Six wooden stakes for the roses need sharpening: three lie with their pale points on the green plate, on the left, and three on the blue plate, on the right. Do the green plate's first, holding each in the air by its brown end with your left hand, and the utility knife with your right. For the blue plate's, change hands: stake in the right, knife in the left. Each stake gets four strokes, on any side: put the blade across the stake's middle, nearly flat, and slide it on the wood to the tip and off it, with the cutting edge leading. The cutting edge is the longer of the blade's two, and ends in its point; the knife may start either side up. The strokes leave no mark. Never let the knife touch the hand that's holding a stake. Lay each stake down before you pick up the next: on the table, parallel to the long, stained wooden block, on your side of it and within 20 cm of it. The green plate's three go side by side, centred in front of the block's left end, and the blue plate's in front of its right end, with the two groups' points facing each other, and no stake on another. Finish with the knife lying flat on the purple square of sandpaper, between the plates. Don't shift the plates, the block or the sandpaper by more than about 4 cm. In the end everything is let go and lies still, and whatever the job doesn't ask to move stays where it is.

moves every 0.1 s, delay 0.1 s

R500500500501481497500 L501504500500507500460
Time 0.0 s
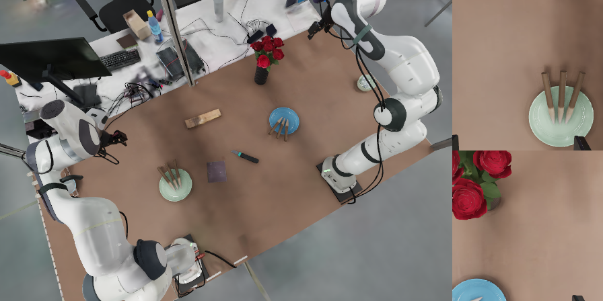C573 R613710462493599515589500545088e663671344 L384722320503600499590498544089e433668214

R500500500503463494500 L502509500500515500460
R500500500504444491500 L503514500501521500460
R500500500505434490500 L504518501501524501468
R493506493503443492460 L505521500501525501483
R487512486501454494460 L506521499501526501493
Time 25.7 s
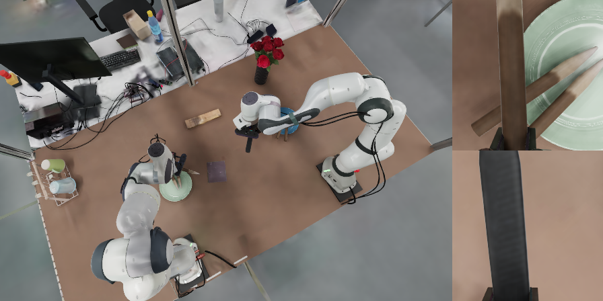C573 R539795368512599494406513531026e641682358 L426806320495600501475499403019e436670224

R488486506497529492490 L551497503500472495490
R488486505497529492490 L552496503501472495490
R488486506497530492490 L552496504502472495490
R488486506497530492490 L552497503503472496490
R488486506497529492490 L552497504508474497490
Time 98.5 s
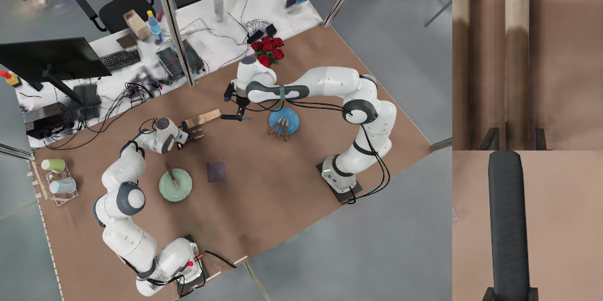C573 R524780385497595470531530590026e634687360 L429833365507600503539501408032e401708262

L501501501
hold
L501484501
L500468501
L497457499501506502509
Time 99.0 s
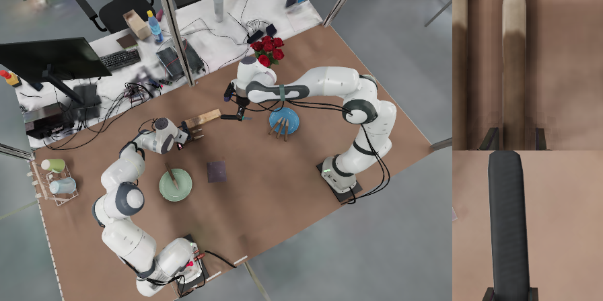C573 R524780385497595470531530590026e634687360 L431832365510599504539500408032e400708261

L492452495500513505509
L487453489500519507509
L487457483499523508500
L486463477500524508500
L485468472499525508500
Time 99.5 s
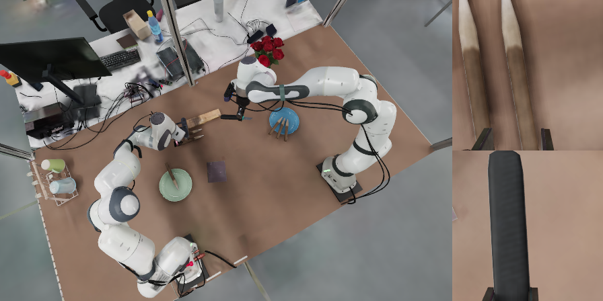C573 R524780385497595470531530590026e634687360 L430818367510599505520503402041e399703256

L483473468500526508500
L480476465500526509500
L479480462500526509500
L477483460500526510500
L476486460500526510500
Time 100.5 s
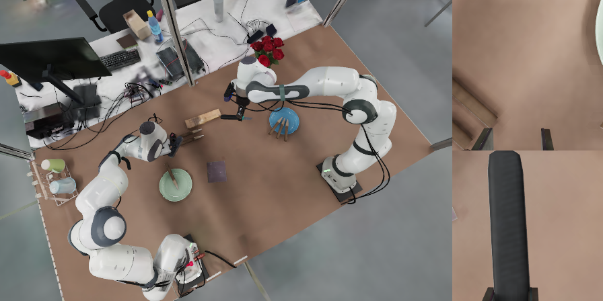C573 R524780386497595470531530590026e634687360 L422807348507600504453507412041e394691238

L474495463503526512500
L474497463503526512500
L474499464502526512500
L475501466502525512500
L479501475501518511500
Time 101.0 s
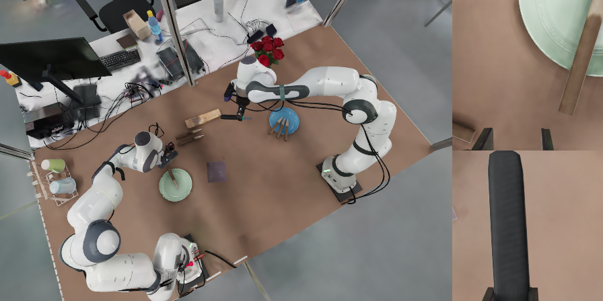C573 R524780386497595470531530590026e634687360 L417806336504600507426508434041e393686228

L481504479501518510500
L482505482502518510500
L483504485502516510500
L485506488501510509500
L487508491500505508500
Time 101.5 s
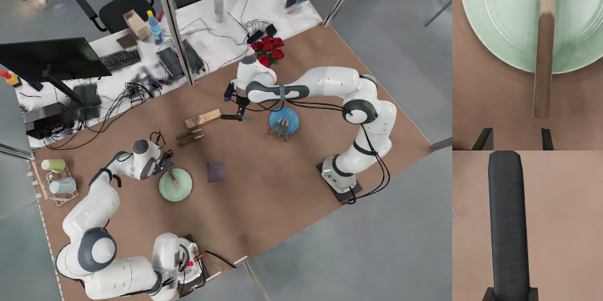C573 R524780386497595470531530590026e634687360 L413807330502600509412506452041e392685222

L488509494500502508500
L488510496500501507500
L487511497500500507500
L487512498500500507500
L488510499500500507500
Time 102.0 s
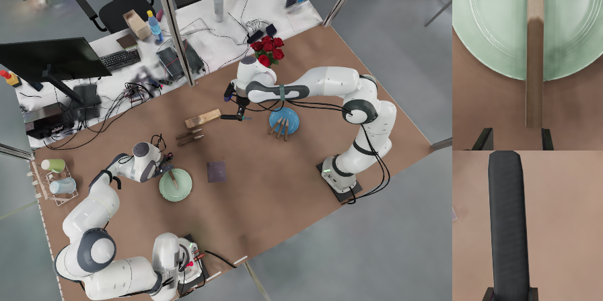C573 R524780386497595470531530590026e634687360 L413810328502600509411505455041e391685221

L490507500500500506500
L490504501501499506500
L490503501501499506500
L490503501500499506500
L490503500500499506500
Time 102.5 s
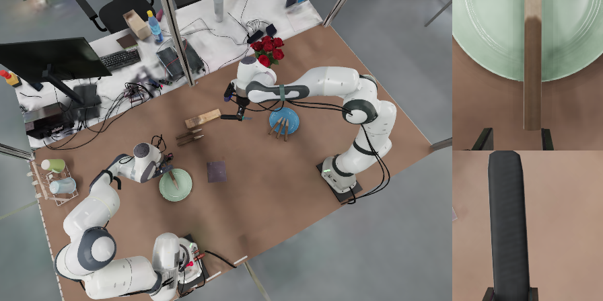C573 R524780386497595470531530590026e634687360 L412812328501600509410505456041e391686222

L492502500500499506500
L493499501500498505500
L494498500500498504500
L495497500500499503500
L496497500
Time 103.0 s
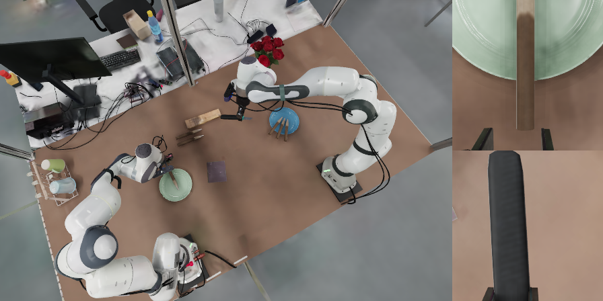C573 R524780386497595470531530590026e634687360 L411813328497600509410501456041e392685223

L498499500
hold
L502502499
L503502499
L503502499
L503502499
L503502500
L503501500
L503501500
L503501500
L503501500
L502501501
L502500501
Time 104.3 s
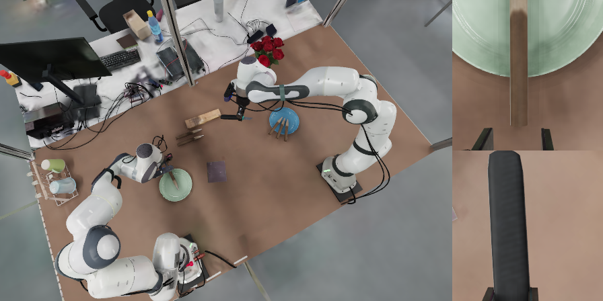C573 R524780386497595470531530590026e634687360 L410812327495599509410499456041e394684223

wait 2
L502513499
L502523498
L502527498
L502528499
L502524500
L501520501
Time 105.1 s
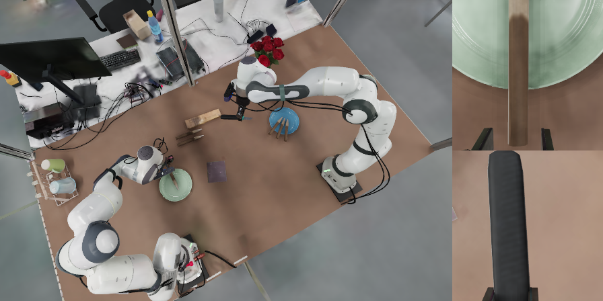C573 R524780386497595470531530590026e634687360 L410820326497600508411501455041e392686226

L499515503
L498511504
L497509505
L496508505
L496508506
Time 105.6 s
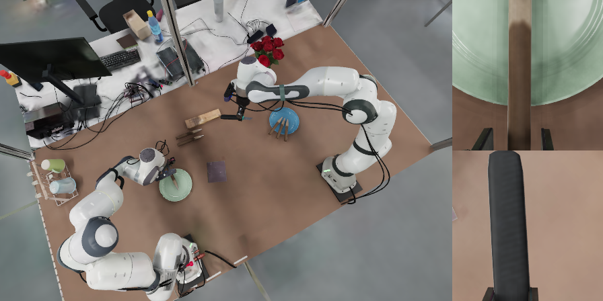C573 R524780386497595470531530590026e634687360 L412825325498600508411502455041e390689229

L496509506
L496507506
L496504506
L496502506
L495500506
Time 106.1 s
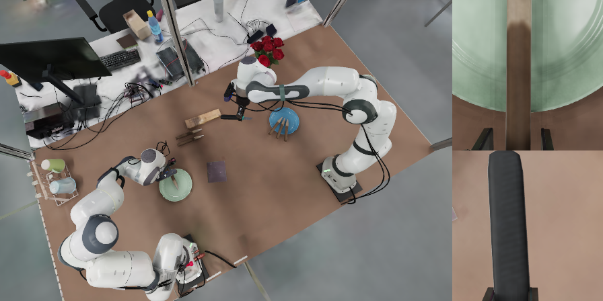C573 R524780386497595470531530590026e634687360 L412828325498600508411502455041e389691230

L495499506
L495499506
L496500505
L498500503
hold
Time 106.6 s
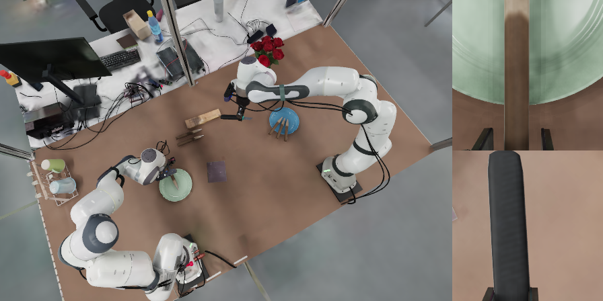C573 R524780386497595470531530590026e634687360 L411828326496600509410501455041e389691231

hold
hold
hold
L499500499500500500460
L499500499500500500460
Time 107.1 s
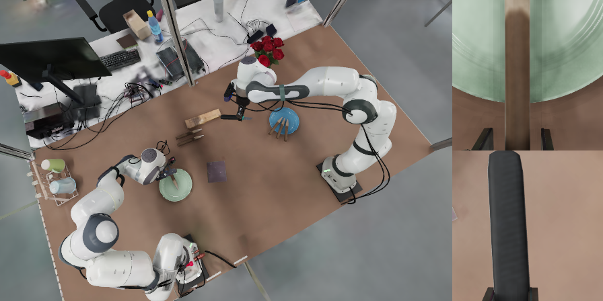C573 R524780386497595470531530590026e634687360 L411828327496600509410501456041e389691231

L499500499500500500460
L499500499500500500475
L500500499500500500482
L500500499500500500482
L500500499500500500482
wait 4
L500483499
L500466499
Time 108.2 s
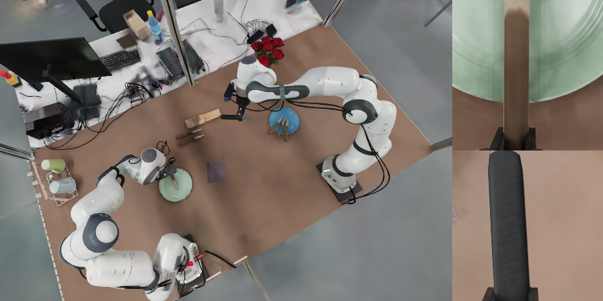C573 R524780386497595470531530590026e634687360 L411828327496599509410501456019e389691231

L505455501499492500490
L509451501497485500490
L516456503496479501490
L522461507496475502490
L529469511496473503490
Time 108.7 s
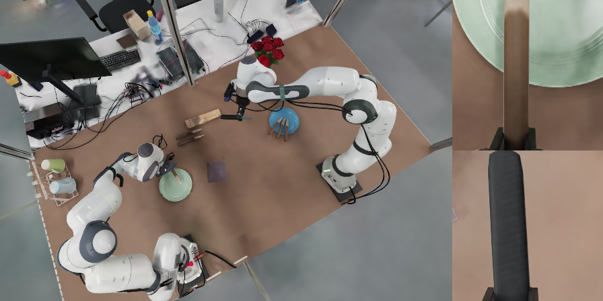C573 R524780386497595470531530590026e634687360 L415816330500600508419505442019e391688227

L533474514496473503490
L535480517496472503490
L536483519497472502490
L534488520497472502490
L533490521497472501490
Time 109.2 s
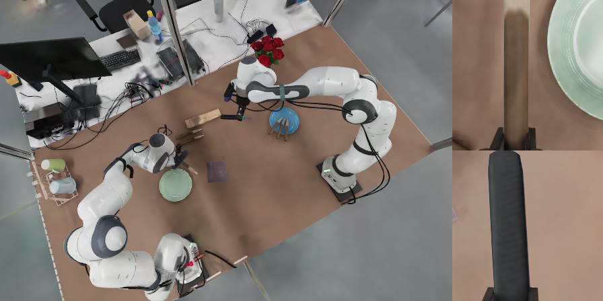C573 R524780386497595470531530590026e634687360 L429809335500600504444503417019e399685233

L533491521497472501490
L535491522498472500490
L538491521499472499490
L540492520499472498490
L542493517499472498490
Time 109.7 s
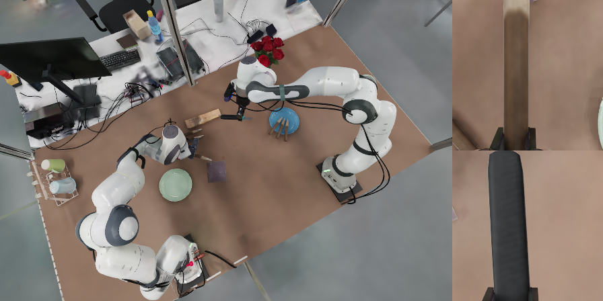C573 R524780386497595470531530590026e634687360 L442809343499600502477501403019e406686243

L543494516498472497490
L545495513501473497490
L547495511504474497490
L548495508509475497490
L548494506512475498490
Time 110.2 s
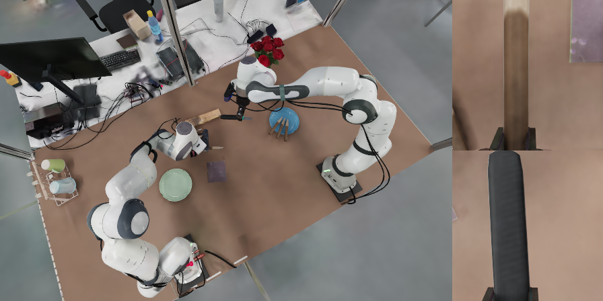C573 R524780386497595470531530590026e634687360 L458808348501600504513504401019e414687249

L544493500516478502490
L539491495519480506490e554473482
L536487489521482510490
L533482486523482512490
L532477483524483513490
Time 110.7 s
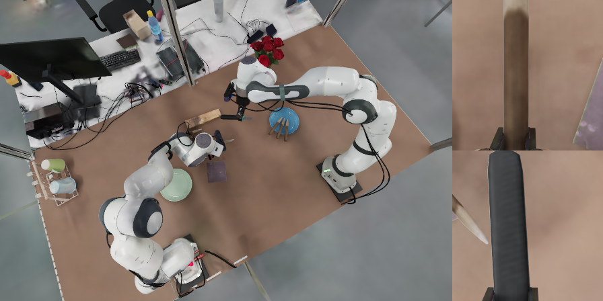C573 R524780385497595470531530590026e634687360 L477812348497598521539521410019e425685251

L531474482524483512490
L531475480523484513490
L528476479521483514490
L528478479521483514490
L530479480521483514490
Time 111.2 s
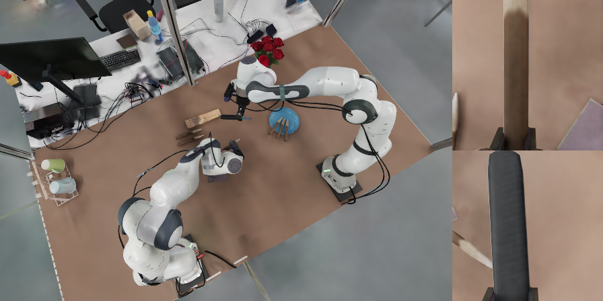C573 R524780385497595470531530590026e634687360 L492809341475587542552549430019e443681246

L531479483520484515490
L534480485518484515490
L538485487516484515490
L540491488514483515490
L541494489513483516490
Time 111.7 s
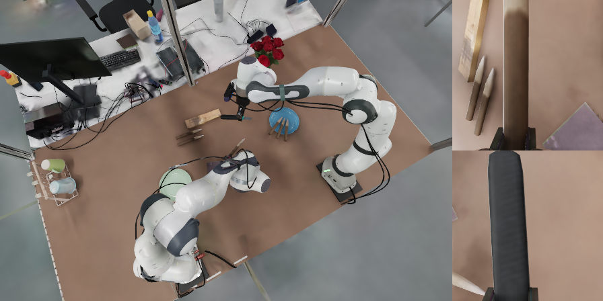C573 R524780385497595470531530590026e634687360 L503801331448566554551575457019e458684247

L541496490511482516490
L530500495507487511490
L527496497505486512490
L524489499505484514490
L519481503507482516490
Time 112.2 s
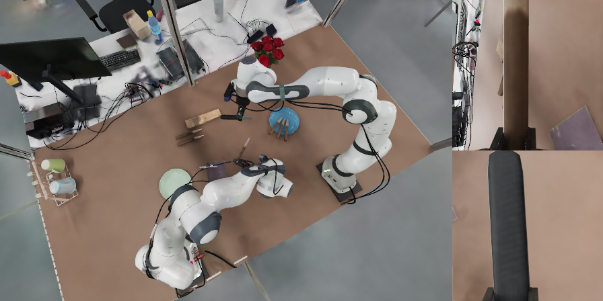C573 R524780385497595470531530590026e634687360 L515799328428546552541589478019e476699254

L520479504507480518490
L517481505504484514490
L514483507501487511490
L510489506498492507490
L506491504497495504490
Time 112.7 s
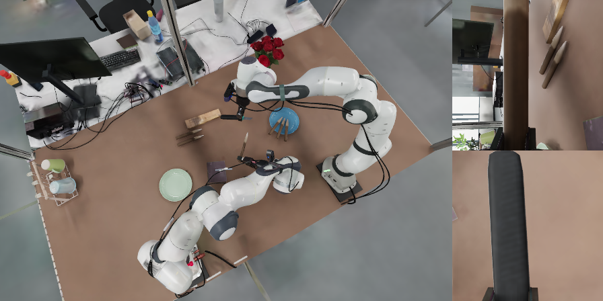C573 R524780385497595470531530590026e634687360 L519792330412526540527596496019e490715255

L505492502496498502490
L505492499496500502490
L505492498495501502490
L505493497495501502490
L505494497496501502490
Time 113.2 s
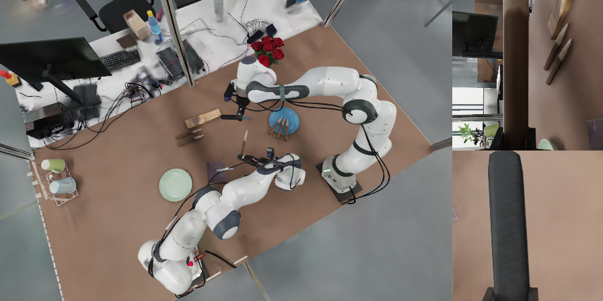C573 R524780385497595470531530590026e634687360 L520791331411525537526597496019e492719255

L503496498
L501498498
hold
L498501499
R495499486 L498501499
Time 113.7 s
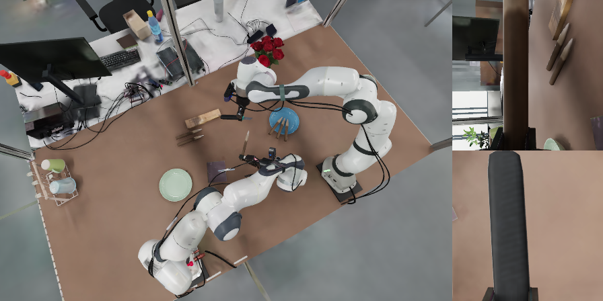C573 R524780385497595470531530590026e634687360 L521790331411524538524597494019e493719254

R490499472500501501490 L498501499
R488498467 L499501498
R488499460502502501490 L499501498
R489498458503502501490
R490497455503503501490
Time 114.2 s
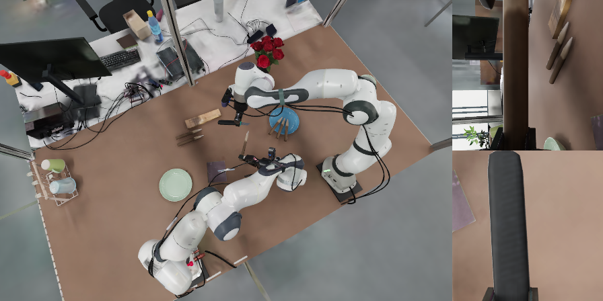C573 R519781376495595468529532590026e633687358 L521790331410524537524597493019e493719255

R495496467504502501490
R498497467504503501490
R500499465504503501490
R500501459503503501490
R503505454503503501490
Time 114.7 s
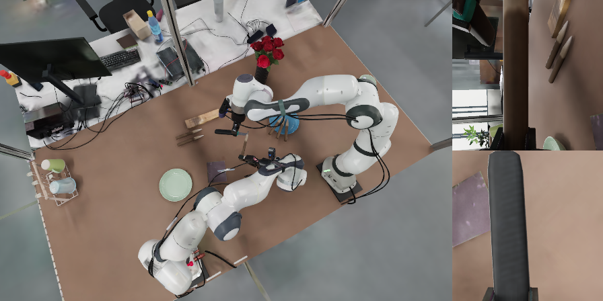C573 R515781361492595468530532590026e633684354 L521790330410525537524597493019e493719255

R506506455504503501490
R508505467504503501490
R509506481504502500490
R509507494504502500490
R507507500503502500490
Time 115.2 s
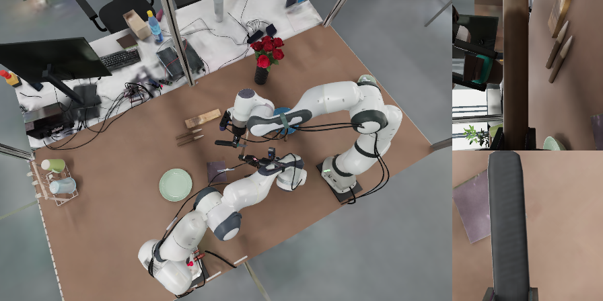C573 R516785347491595469530532590026e634682349 L521790331410525537524597493019e493719255

R505507501503502500490
R505506502502502500490
R504505502502502500490
R504505502502502501490
R503504502
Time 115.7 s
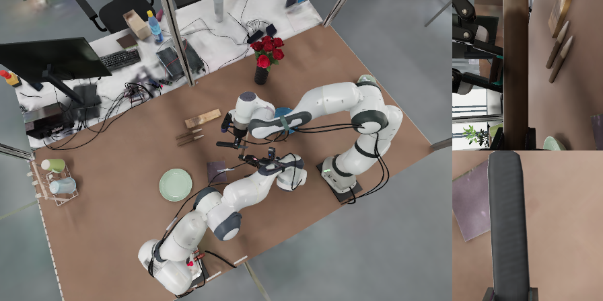C573 R518789346491595470530531590026e634681349 L521790331410525537524597493019e493719255

R503505502
R503504502
R500500500500500500490 L500500500
R500500500 L500500500500500500490
hold
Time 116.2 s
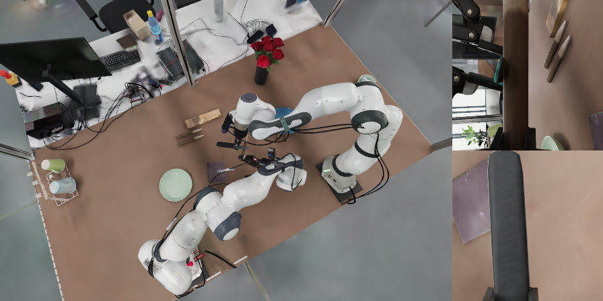C573 R518791346490595470531532590026e634681349 L521790330411526537525597493019e493719255

hold
R501503503
R503506505
R505507516
R507507526
R510509538
R512509545
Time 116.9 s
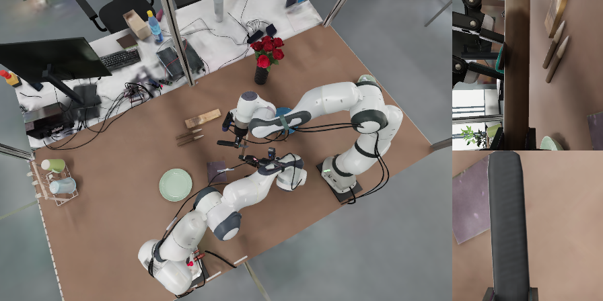C573 R519791350490595470532532589026e635681349 L521791330411526537525597492019e493719255

R510508536
R510509535
R510509536
R509509531 L499498500
R510508537 L499498500
